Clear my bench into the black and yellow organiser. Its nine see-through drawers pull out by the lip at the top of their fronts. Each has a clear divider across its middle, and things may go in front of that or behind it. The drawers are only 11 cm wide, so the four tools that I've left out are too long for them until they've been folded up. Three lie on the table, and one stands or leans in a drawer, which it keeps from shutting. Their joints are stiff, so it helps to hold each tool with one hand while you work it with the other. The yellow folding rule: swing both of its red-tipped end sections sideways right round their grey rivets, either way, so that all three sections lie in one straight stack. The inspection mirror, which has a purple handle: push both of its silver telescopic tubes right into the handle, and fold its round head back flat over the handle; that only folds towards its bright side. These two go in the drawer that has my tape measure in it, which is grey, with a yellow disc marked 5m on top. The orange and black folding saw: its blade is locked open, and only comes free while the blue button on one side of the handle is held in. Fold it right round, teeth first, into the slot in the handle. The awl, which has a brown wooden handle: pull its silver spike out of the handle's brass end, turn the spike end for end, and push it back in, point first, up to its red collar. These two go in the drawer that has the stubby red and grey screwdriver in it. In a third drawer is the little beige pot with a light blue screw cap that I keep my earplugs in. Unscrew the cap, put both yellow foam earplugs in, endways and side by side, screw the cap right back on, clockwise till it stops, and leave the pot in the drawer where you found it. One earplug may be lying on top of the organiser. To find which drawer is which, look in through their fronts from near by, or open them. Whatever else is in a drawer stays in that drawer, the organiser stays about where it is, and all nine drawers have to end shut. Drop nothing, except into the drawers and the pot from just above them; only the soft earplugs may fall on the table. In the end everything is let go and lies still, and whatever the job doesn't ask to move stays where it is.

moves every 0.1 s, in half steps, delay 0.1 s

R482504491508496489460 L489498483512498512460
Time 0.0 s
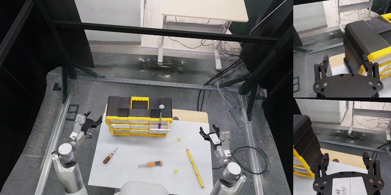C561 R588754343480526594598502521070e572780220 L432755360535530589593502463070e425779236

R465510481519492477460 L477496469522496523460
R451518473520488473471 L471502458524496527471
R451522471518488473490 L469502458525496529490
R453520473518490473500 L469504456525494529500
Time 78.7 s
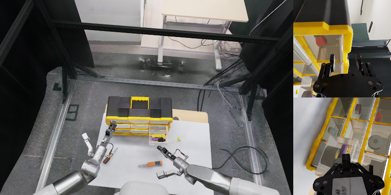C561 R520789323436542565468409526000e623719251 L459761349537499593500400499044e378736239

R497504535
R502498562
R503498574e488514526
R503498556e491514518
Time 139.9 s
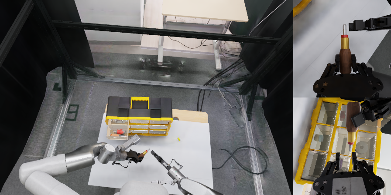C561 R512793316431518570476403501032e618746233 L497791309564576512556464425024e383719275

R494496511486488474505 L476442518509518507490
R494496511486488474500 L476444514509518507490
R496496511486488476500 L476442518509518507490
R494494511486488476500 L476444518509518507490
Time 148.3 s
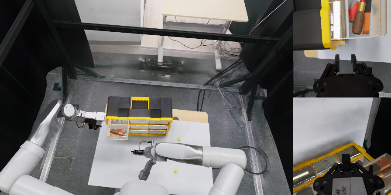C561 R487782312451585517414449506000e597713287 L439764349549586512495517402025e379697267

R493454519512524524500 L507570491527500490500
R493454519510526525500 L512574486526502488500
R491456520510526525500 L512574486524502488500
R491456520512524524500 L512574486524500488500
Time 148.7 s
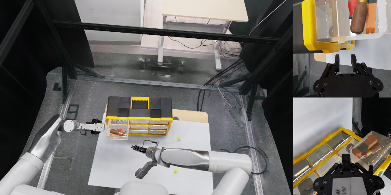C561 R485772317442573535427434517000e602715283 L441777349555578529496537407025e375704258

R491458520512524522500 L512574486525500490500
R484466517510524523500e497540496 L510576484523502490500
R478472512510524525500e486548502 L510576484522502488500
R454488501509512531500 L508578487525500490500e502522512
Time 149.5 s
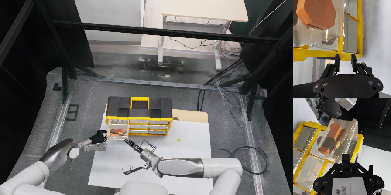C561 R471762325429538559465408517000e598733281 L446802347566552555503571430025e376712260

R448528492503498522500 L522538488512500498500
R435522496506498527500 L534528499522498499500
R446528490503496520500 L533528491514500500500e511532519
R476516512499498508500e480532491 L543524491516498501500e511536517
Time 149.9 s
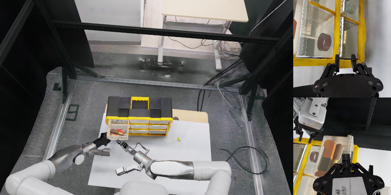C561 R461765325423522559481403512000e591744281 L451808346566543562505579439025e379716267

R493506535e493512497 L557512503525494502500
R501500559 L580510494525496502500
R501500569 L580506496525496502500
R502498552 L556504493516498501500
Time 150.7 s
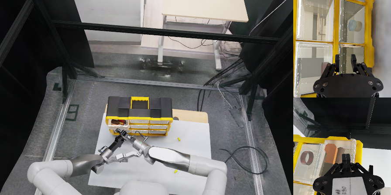C561 R459767344422521559483402513000e587745282 L472811347559524577504594467025e388731278

R499498559 L559502503523494505500e539558514
R502496552 L552504498516496501500
R500498526 L550504498514498500500
R495500507e494508499 L545502503519496503500
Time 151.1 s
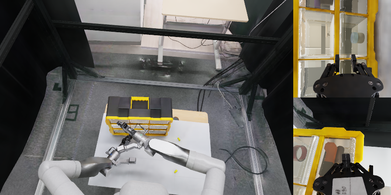C561 R460767353422521559483402513000e585744284 L481811347557515581502598480025e395740281

R495498505e493508497 L553502500518498501500
R496500503 L530504499510498500500
R499500504 L525502502508498501500
R501500506 L523500503508498501500
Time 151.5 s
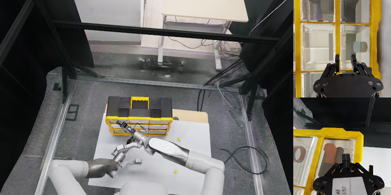C561 R459767354422521559484402513000e584745284 L489811347555508583501599490025e401747283

R501502506 L527500502508498501500
R501502508 L520500501508498501500
R501502508 L518500501506498501500
R503500508 L514500502504498501500
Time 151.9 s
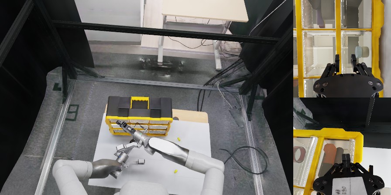C561 R459767354421521558484402513000e584745284 L493811347554504584500600495025e405750284

R503500508 L514498502506500499500
R503500508 L514500502506500499500
R504500510 L514502502504498501500
R503500508 L509500503e505512491
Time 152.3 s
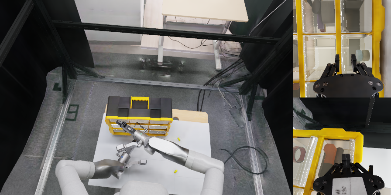C561 R459767354421521558484402512000e584745284 L495812347553501585500600499025e407752284

R503502508 L505498503e501508492
R503502508 L496500503
R503502508
R505502505
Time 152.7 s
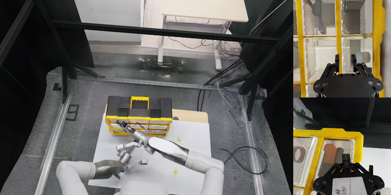C561 R459767355421521558484402512000e584745284 L496811347553501585499600499025e408753283

R505502505
R505502505
R505502505
R503502477 L499502518
R502502447 L497504535
R497504440 L497500535
R494506464 L501496530
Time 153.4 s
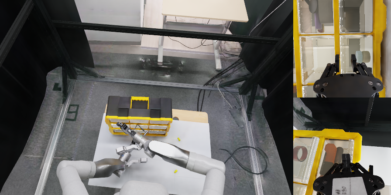C561 R460766350422520560484402512000e585745283 L496812351553501585499600499025e409753284

R498504488 L504498528
R499504494 L504496524502500500488
R497504494 L502496516502500500488
R497504494 L501498508500500500479
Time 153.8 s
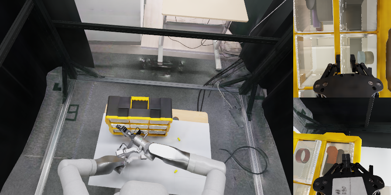C561 R459766348422520559484402512000e586746283 L496812355553501585500600500018e410753285

R497504494 L501500506500500500485
R497504494 L501502504500500500489
R497504494 L501502504500500500489
R497504494 L501502504500500500489
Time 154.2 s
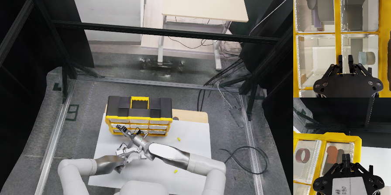C561 R459766348422520559484402512000e586746283 L496812355553500585500600500012e410753285

R497502496 L500502488
L500502472
L500502445
L499502429
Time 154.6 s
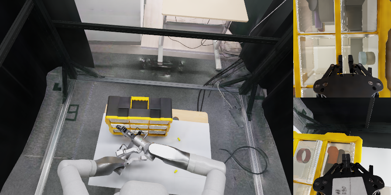C561 R459767347422521559483402513000e586746282 L496812352553500585500600500012e409753284

L500502447
L499502452e484510472
L500502447e481512469
L500502445
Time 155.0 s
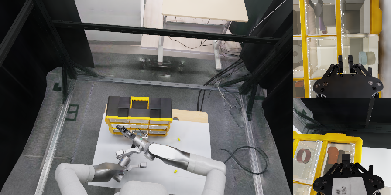C561 R459767347422521559483402513000e586746282 L495812341553500585499600501012e406755280

L499502470
L500502474
L500502472
L500502472
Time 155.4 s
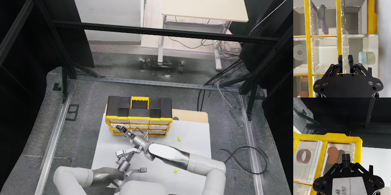C561 R459767347422521559483402513000e586746283 L495812336553500585500600500012e405756277

L501502478
L501502480e491506481
L501502482e491508479
L500502484
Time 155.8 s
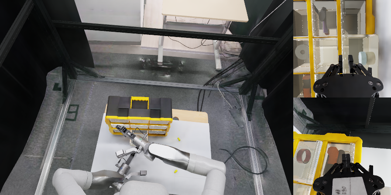C561 R459767347422521559483402513000e586746283 L495812331553500585500600501012e404757274

L500502486
L501502484
L500502488
L501502494
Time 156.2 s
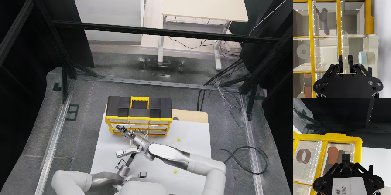C561 R459767347422521559483402513000e586746283 L495812329553500585500600501012e403758272

L501502496
L501502496
L501502496
L501502496
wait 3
L502502498498500500516
L502502498498500500516
L500500500500500500514
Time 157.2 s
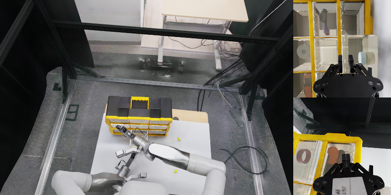C561 R459767347422521559483402513000e586746283 L495812328553500585500600500013e403758272

L499498504
L499498504
L499498504
L499496506
R512516496496494486540 L499498482
R523530492492490473540 L497498458
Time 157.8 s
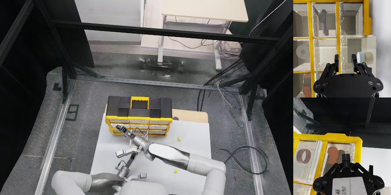C561 R459768346422523558481403513004e586745283 L495812327553500585500600500027e403758272

R532530497493490467536 L498500462495502493523
R530528497493490467516 L495500483490504485523
R530530497493490467505 L491496497491502481516e484500476
R530528497493490467500 L492494499491502481500e484502474
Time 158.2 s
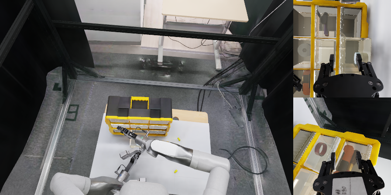C561 R464775344425544549459411517043e588738286 L495812321555500584507600495047e401758269

R532530499493490467500 L490498500489502481500
R530530499491488469500 L490496502491502483500
R530530499491488469500 L492494501491502481500
R530530499493490467500 L492494501491502481500
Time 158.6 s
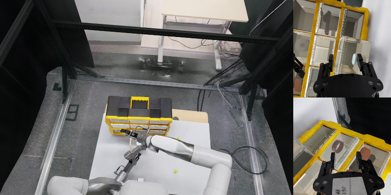C561 R470783343434564539437424518043e588730289 L494812319557499582520597487049e399758265

R528530498493490467500 L490496502491502483500e488500478
R526530496491490467500e474482516 L490496502491502483500e488500476
R528530500491490467500e470486517 L488498500489500483500
R524528498491488469500 L490498502489502483500
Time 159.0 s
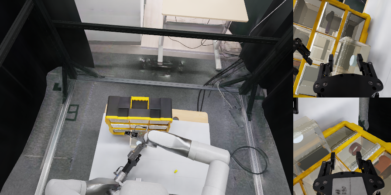C561 R477790341449581530419443517043e583725293 L493811318559497581533592479049e397758263

R526528498493488469500 L492496501491502481500
R528530498493490467500 L492494501491502481500
R528532496491490467500 L492496499491502483500e493502481
R526532498491490467500 L490496502491502483500e492502477
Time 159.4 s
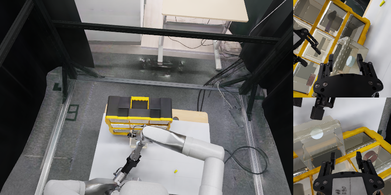C561 R483797339468592520407465513043e576722296 L493810317560496580544585471049e396758261

R524530498491490471500 L490500502491502483500
R520524499494492475500 L490498504492500487500
R518518499495494481500 L492498503495500491500
R508510499496496490500 L494496503499500494500
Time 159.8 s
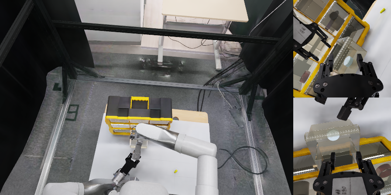C561 R488803338486598513401485507043e568720298 L492810316561494579552578465049e395758259

R508508501498498490500e479474505 L494498503499500494500
R508510499498498488500e475470506 L496498503497500494500e498504484
R509506505498496488500 L497498505497500494500e497504480
R509508503496496490500 L495498505
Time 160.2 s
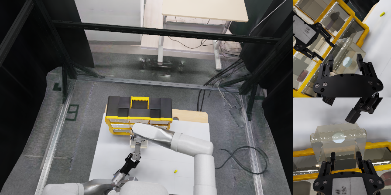C561 R489805338493599511400493505043e563717299 L492810316562493578556574463049e395758257

R508508501499498492500 L495498505497500496500
R508508499499498492500e480484503 L494498503497500494500
R508508499497498492500e480480503 L495498505
R505500505 L497498505
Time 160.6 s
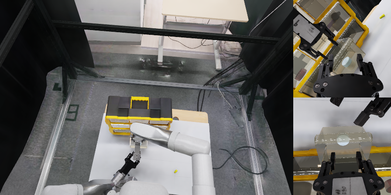C561 R491807337499600508400499503043e560715300 L491810316562493578558572461049e395758256

R501498504 L497498505
L497498507
L497498507
L497498507
L497498507
L497498507
L499498504
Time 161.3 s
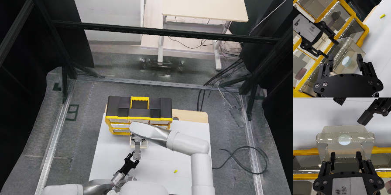C561 R491807337500600508400500502043e558714300 L491810316562493578558571461049e395758256

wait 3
R500516498
R499532496
R501546494
R501552496
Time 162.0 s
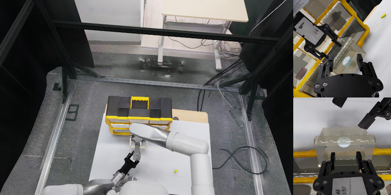C561 R491810337500600509400500503043e558716300 L491810316561493579558572461049e395758256

R502554498
R502554498
R501544496
R501536496
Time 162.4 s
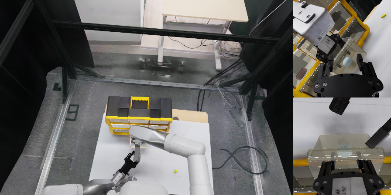C561 R491820337500600509400500503043e555721299 L491810316561492579558572461049e395758256

R502520498500500500460
R502510498500500500460
R502502498500500500468
R502502498500500500468
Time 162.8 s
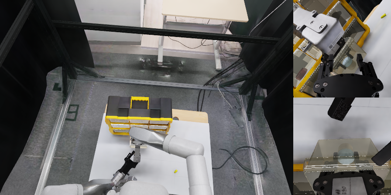C561 R491823337500600509400500503033e555723299 L491810316561492579558572461049e395758256

R502502498500500500468
R502470498
R502440498
R499418504e523466505
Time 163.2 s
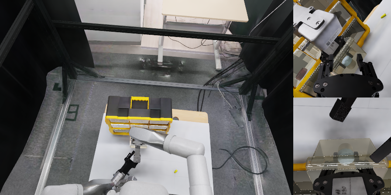C561 R491820336500600508400500503033e556721299 L491810316561492579558572461049e395758256

R501416504e521464503
R498418502
R501418504
R500450502
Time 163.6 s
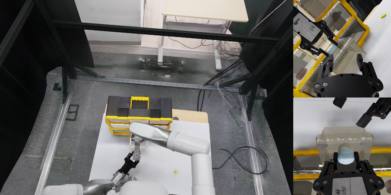C561 R491804337500600508400500503033e559714300 L491810316561492579558572461049e395758256

R500480502e502482500
Re498490500
hold
hold
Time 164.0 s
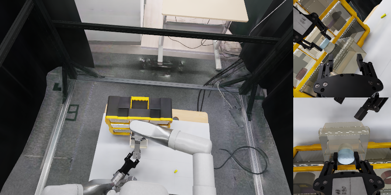C561 R491800337500600509400500503033e561710300 L491810316561492579558572461049e395758256

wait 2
R511498482506500513490 L507494493499500494500
R523496464510500525490 L516488485498502490500
R538494456511500531490 L521486479496502490500
R535494454513502530490 L521484477496502488500
